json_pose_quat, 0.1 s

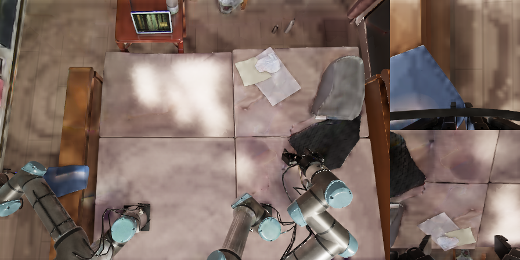R 378 -418 441, 51 0 -86, -3 100 -2, 88. L 240 808 217, -1 -8 -100, 2 100 -8, 14. Camera 309 24 1387, 16 -1 -99, 0 -100 1
{"right": {"position": [0.378, -0.418, 0.441], "rotation": [0.266, -0.017, 0.964, -0.003], "gripper": 0.088}, "left": {"position": [0.240, 0.808, 0.217], "rotation": [0.005, -0.008, -0.999, 0.041], "gripper": 0.014}}

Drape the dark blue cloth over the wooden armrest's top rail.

{"left": {"position": [0.240, 0.811, 0.216], "rotation": [0.002, -0.009, -0.999, 0.043], "gripper": 0.000}}
